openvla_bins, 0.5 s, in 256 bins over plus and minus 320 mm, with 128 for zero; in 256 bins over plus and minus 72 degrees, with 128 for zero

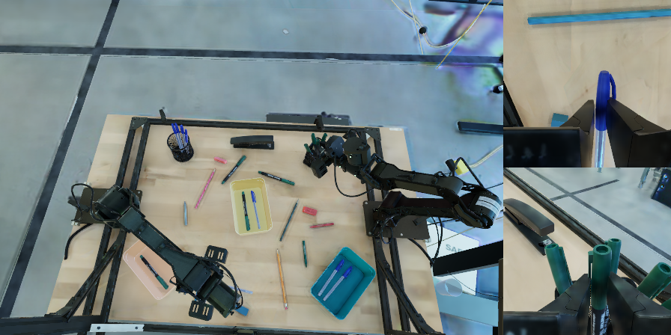R 237 -76 1040, -53 -46 71, 75 -65 14, 10. L -109 344 882, 7 42 91, 23 -89 39, 8. Camera 1039, 1 -42 -91

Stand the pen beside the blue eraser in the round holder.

128 128 128 128 128 128 66 128 128 128 119 85 38 0
